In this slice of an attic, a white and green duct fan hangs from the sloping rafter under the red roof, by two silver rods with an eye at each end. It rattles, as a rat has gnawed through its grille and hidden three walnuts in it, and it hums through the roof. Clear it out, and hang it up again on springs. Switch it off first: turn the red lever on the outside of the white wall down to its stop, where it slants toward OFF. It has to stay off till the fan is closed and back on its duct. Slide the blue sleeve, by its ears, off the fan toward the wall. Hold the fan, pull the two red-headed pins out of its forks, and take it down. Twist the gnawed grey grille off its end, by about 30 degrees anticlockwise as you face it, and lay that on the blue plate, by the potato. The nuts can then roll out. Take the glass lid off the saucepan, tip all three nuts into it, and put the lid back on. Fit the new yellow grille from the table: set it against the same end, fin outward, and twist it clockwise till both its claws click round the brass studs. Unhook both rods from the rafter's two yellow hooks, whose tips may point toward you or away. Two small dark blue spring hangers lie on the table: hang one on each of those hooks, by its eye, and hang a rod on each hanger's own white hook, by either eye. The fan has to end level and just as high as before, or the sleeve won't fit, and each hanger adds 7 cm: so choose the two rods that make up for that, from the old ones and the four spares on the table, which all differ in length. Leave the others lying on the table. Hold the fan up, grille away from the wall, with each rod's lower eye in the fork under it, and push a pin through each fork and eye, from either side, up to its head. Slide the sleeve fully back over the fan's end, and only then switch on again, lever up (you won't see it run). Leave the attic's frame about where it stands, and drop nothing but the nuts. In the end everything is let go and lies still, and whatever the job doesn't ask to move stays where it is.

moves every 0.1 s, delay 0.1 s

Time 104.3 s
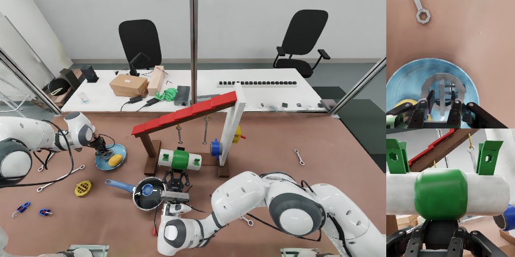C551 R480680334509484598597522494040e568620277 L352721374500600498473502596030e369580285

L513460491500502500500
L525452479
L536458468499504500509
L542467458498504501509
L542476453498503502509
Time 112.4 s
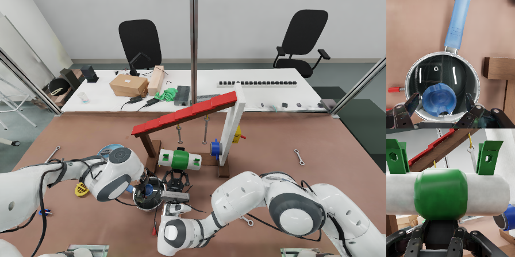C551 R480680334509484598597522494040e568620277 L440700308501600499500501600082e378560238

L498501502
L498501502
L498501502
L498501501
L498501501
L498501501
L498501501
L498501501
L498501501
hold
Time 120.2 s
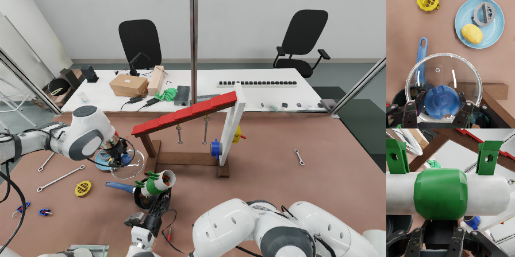C551 R466688302525520595564423500040e555628258 L411675336500600500501500600061e370560234

R503494498503501499490
R503494498503501499490
R503494498503501499490
R503494498503501499490
R503494498503501499490
R503494498503501499490
R502495498503501499490
R501496499
R501497500
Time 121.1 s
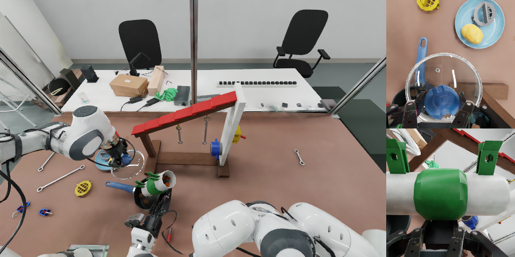C551 R467687302526518595564423497040e555628257 L412675336500600500501500600061e371560234

R501498500
hold
hold
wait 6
R502502501500499507490
R504505501500499514490
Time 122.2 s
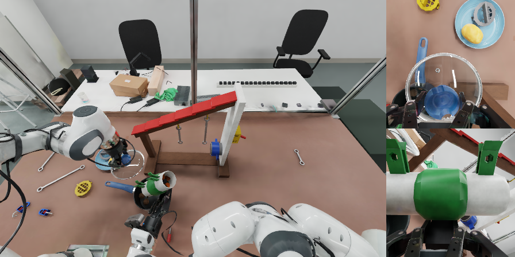C551 R467686301526517595563423496040e555629256 L412675336500600500501500600061e371560234

R507509501500499521490
R509512501499499526490
R510513501498497528490
R510513502498496530490
R510512501498496530490
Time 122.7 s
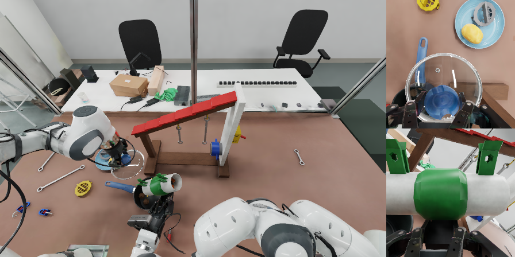C551 R469690301524520595580441492040e556627260 L412675336500600500501500600061e371560234

R510510501498495530490
R509507503500495530490
R508505505502495531490
R507496515506494530490
R506489524510493528490
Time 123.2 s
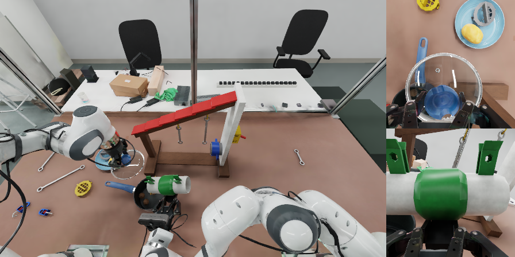C551 R474695303518525595595472490040e561623269 L412675336500600500501500600061e371560234

R504482533514493524490 L511504492
R504477539516493521490 L521508483
R502478534515494516490 L524509480
R502476533515494515490 L531512472
R501475532516494515490 L534514468
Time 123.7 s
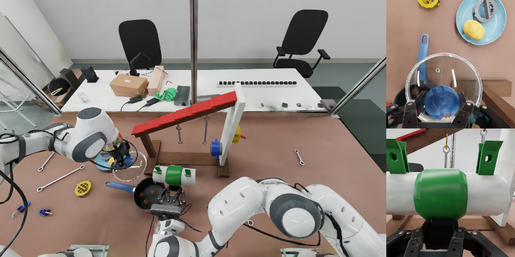C551 R477691316512511599599497488040e566621275 L416676334499600499503501600061e371560234

R501476528515494514490 L532514469501497499490
R502477527515495513490 L533514466501497498490
R503478526514495513490 L534514465501496498490
R502480522512495511490e506492505 L530512467500496498490
R501482519511495510490e506493505 L531512466500496498490
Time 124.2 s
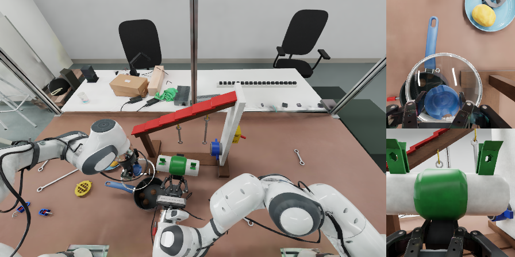C551 R480685328511495599599512489040e567621277 L428681324498600500504500600061e373560233

R499483516509495509490 L531512466500496498490
R497484512508495508490 L530512468501496497490
R496488506506495506490 L527512470501496497490
R495491502504495504490 L522512474500496498490
R495494499502496503490 L517511478500496498490
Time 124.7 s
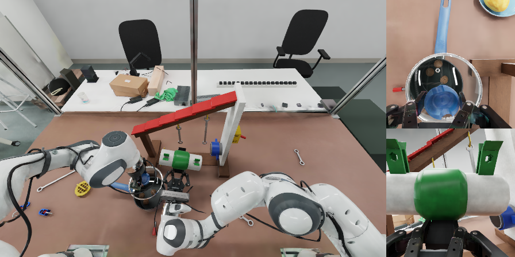C551 R481681334512486598598520491040e568620277 L438685314498600500504500600061e374560232

R495495498502496503490 L513510482500496498490
R495495498501496503490 L511510484500495498490
R494495497501496503490 L507511487500495498490
R494495497501496502490 L505512489500496498490
R494495497501496502490 L502513490500496498490
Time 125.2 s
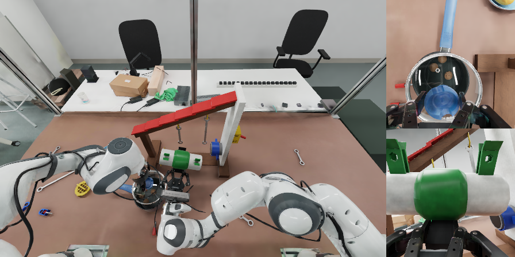C551 R481681335512486598598520491040e568620277 L442687310498600500504500600061e375560233

R494496497501496502490e505501507 L501514491499496498490
R494496497501496502490e505502508 L501513491499496498490
R495496497501496502490 L501510492500496498490
R496498497500496502490 L502506492500496498490
R496500497500496502490 L501504492500496498490
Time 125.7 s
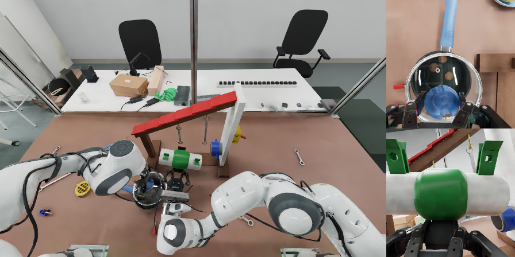C551 R481680335511484598598520492040e568620277 L442690310499600500504500600061e376560234

R496500497499496502490 L501503492500496498490
R496501497499496502490 L501503492500496498490
R497501497499496502490 L501503492500496498490
R497501497499496502490 L501503492500496498490
R497501497499496502490 L501503492500496498490
R497501497499496502490 L500502493500497499490
R497501497499496502490 L499501494
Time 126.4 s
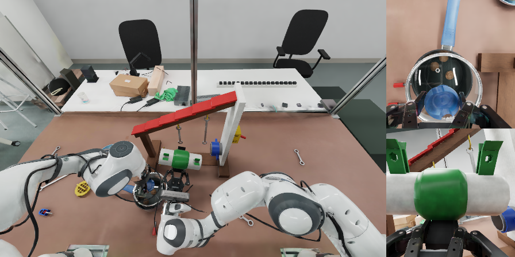C551 R481679334511484598598521493040e568620278 L443691309500600500502500600061e377560234

R498502498499497501490 L499498497
R499504499 L499497499
R500504499 L499497499
R499503499 L499497499
R499503498 L499497499
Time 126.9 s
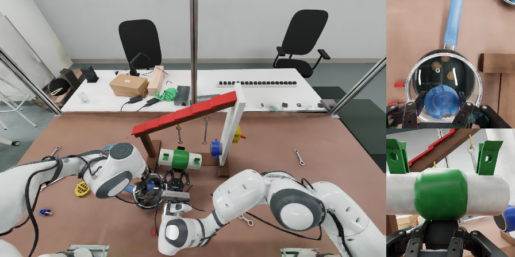C551 R480679334508484598597522495040e569620279 L443692308500600499501501600061e377560234

R498502499 L499497499
R499502499 L499497499
R499502499 L498497499
R499502499 L498497499
R499502499 L498497500
R499502499 L498497500
R499502499 L494500499
R499502500 L491503497
L488506496
L487507497
L489504498
L491504500
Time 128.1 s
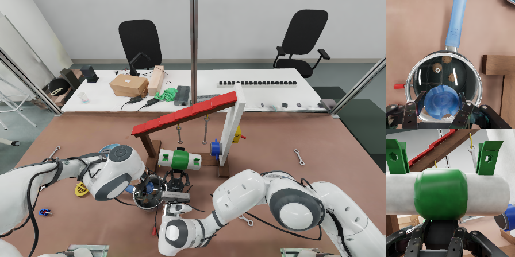C551 R480680334508485598597522496040e569621279 L442695307500600499501501600061e377560234

L493504501
L495504502
L495506502
L496508502
L496508503
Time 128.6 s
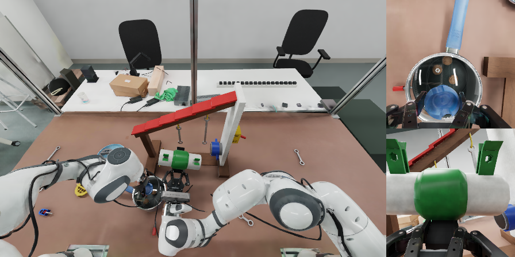C551 R480680334508485598597522496040e569621280 L440696306500600500500500600061e377560234

L497507503
L498506503
L498505504
L499504504
L499504504
L499504504
L499504504
L499504504
L499504503
L500504503
